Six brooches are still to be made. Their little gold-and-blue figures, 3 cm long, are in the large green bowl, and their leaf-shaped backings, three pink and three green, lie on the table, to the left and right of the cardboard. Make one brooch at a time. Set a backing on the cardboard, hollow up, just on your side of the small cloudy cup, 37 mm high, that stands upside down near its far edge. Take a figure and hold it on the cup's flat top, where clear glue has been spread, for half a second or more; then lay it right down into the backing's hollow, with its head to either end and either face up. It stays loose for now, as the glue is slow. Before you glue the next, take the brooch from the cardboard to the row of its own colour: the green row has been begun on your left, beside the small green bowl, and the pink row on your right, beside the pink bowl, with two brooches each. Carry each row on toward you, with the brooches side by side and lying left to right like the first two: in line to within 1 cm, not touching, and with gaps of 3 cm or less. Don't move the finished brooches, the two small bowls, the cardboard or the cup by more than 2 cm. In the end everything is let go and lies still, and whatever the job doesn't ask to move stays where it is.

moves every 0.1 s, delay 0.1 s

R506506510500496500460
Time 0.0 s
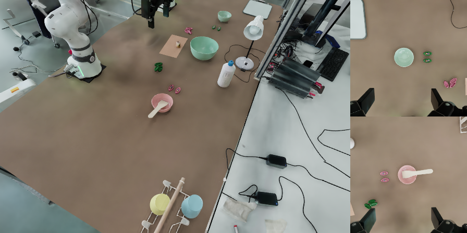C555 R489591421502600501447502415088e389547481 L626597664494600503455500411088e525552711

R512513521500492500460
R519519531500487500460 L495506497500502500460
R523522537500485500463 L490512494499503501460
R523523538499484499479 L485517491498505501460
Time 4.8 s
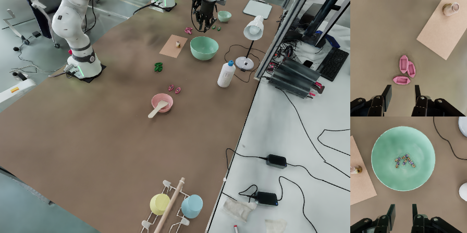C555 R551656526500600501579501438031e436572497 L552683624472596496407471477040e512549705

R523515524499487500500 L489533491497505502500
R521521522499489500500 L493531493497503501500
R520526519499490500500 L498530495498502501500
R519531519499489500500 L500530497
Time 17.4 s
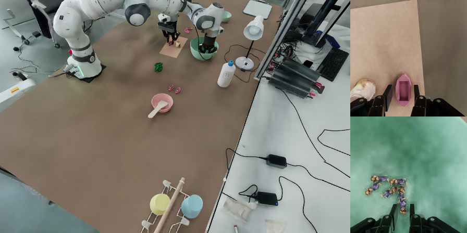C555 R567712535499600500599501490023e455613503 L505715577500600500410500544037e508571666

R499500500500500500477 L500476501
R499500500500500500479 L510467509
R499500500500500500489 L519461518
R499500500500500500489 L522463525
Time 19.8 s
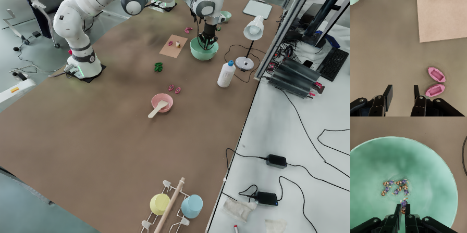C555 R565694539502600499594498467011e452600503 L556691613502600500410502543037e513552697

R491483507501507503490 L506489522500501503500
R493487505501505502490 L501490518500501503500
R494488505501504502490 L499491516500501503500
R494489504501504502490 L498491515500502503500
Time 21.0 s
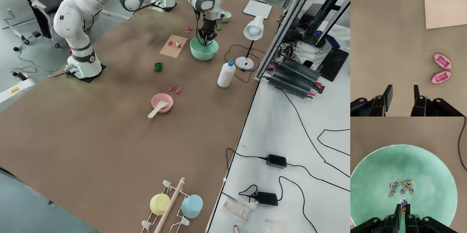C555 R562689541501600499590499456011e450596504 L563689619502600500410502543037e513551701

R498494502 L494493509
R498494502 L496495507
R498495501 L497497503
R498497501
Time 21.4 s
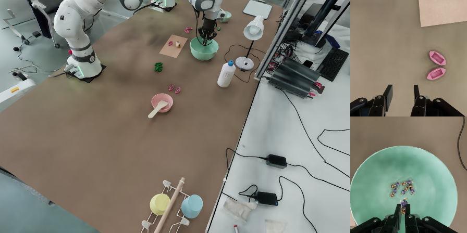C555 R562688542501600501589500455011e450596504 L562687621500600500410500544037e511550703

R498499500 L499501498
L500502497
L501502498
L502502498
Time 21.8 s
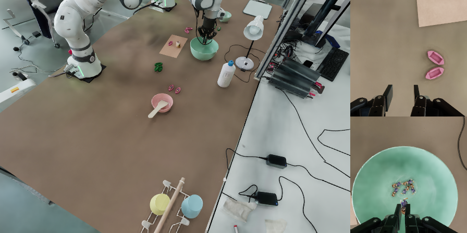C555 R562687542500600500589500455011e449595505 L561686622500600500410500544037e511549704

L502502498
L501502498
L501502498
L501502498
L501502498
L501502498
L501502498
L501502498
L501501497
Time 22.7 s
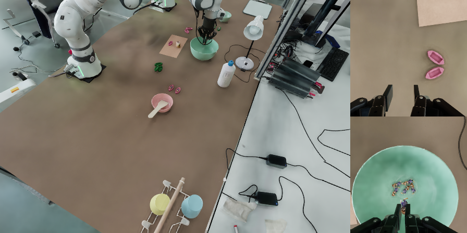C555 R561687542500600500589500455011e449595505 L561687622500600500410500544037e511549704

L502500497
L502500497
L501500498
hold
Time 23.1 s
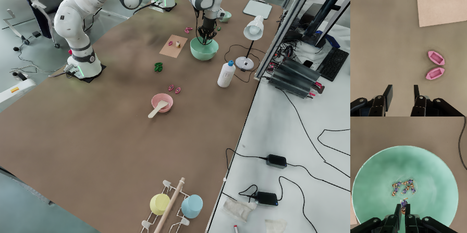C555 R561687542500600500590500455011e449595505 L561687621500600500410500544037e511550703

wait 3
R491501506
R480501512500499500490
R468501520
R459500525
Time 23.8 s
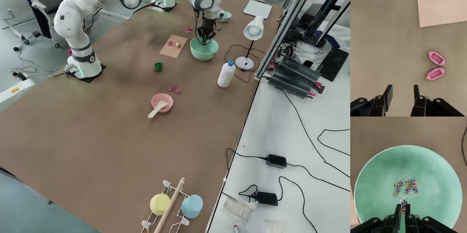C555 R560688543499600500590501456011e449594505 L561687621500600500410500544037e511550703

R456498525
R453497525499501499490
R452496524
R453497523
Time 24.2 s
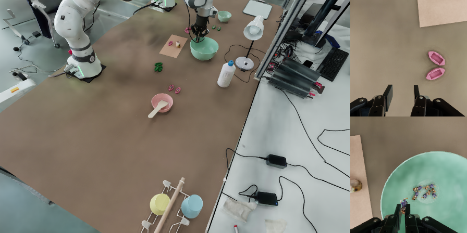C555 R549689551498600500591502459011e444586506 L561687621500600500410500544037e511550703

R452498523500501498490
R452499523
R453499523
R454504522500502497490
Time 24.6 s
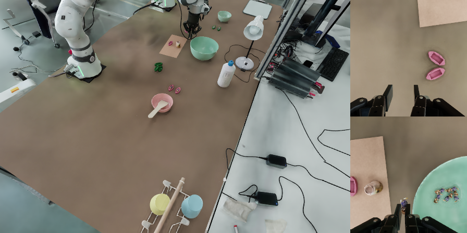C555 R536689559497600500592503460011e439578507 L561687621500600500410500544037e511550703

R456509522500502497490
R459513521500502497490
R471509514
R480512509500502497490
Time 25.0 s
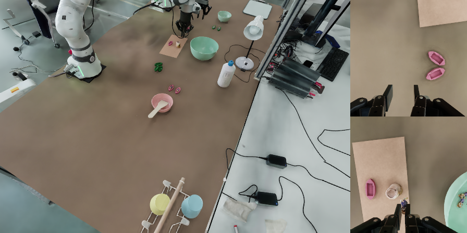C555 R524693566497600500592503460011e434573509 L561687621500600500410500544037e511550703

R488514505500502497490
R492516504500502497490
R494516505500502497490
R496515505499502497490
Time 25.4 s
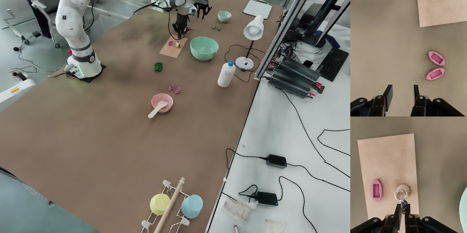C555 R519697567497600501592503460011e433573509 L561687621500600500410500544037e511550703

R499514506499502497490
R502514506499502496490
R504514505499501496490
R505515504499501496490
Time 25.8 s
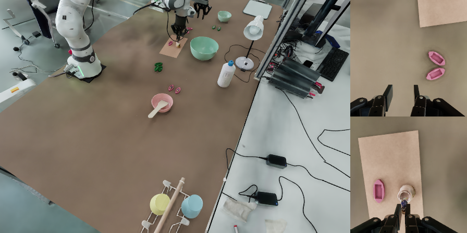C555 R518700568496600501592504460011e434573510 L561687621500600500410500544037e511550703

R505515503499501496490
R506512503499501496490
R506509503499501495490
R506506503499501495490
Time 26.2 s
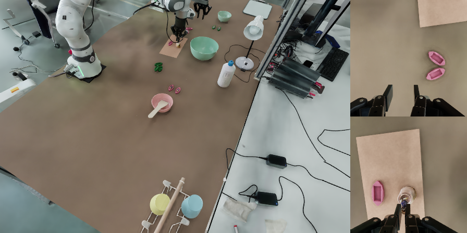C555 R517703568496600501591505460011e435574510 L561687621500600500410500544037e511550703

R506504502499501495490
R505504502498501496490
R505504502498501496490
R503504502499501497490
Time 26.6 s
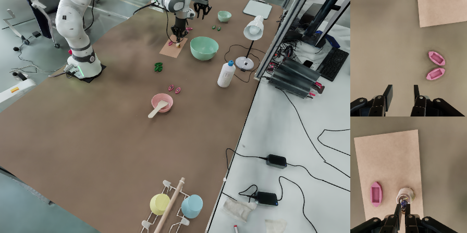C555 R518703568497600501591503460011e435575510 L561687621500600500410500544037e511550703

R502503502
R501502501
hold
hold
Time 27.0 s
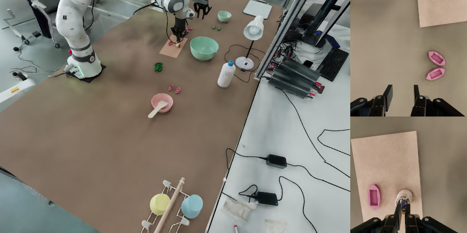C555 R519704569499600500591501459011e435575511 L561687621500600500410500544037e511550703

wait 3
R501501500
R501502500
R501503500
R501504500
R501505500
R501505500
R501505501
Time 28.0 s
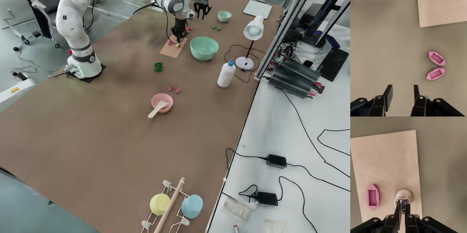C555 R519705568499600500591501459011e435575511 L561687621500600500410500544037e511550703

R501505501
R501504501
R500504501
R500504501
R500504501
R500504501
R500504501
R500504501
R500504501
R500504501
R500504501
R500504501
R500504501
R500504501
R500504501
R500501501
R500497501
R500494501
R500491501
R500488501
R500484501
R498482502
R495480503
R482482508
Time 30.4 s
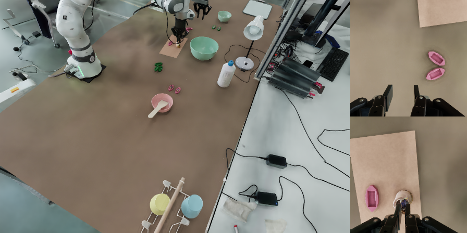C555 R519705569500600501591500459011e435575511 L561687621500600500410500544037e511550703

R471483512
R460488516499499501490
R456492515
R458493511
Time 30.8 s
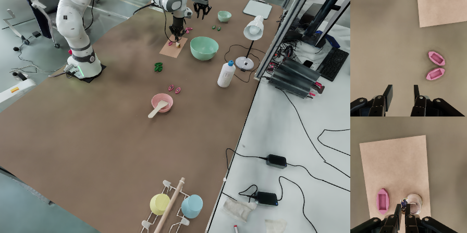C555 R514705574499600500591501459011e434574512 L561687621500600500410500544037e511550703

R469492504
R480496498
R489499494
R493501494
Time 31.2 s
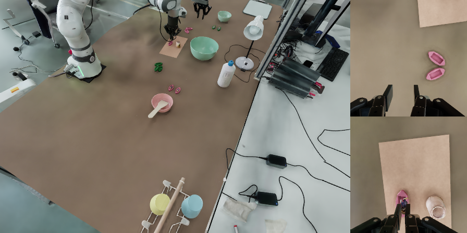C555 R506707577499600500592501460011e432573514 L561687621500600500410500544037e511550703

R495502494
R496501495
R498502496
R499503497
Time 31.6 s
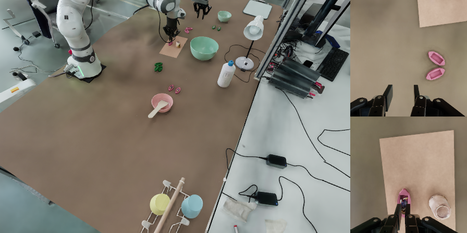C555 R504709577499600500592501460011e432573514 L561687621500600500410500544037e511550703

R499502497
R499503497
R500503498
R500501498
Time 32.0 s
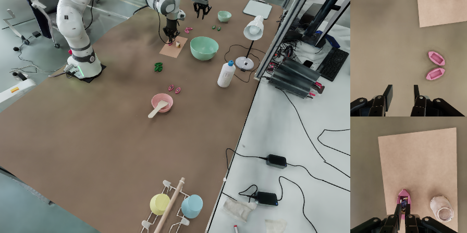C555 R504711577499600500592501460011e432574514 L561687621500600500410500544037e511550703

R500499498
R500497498
R500495498
R500495499
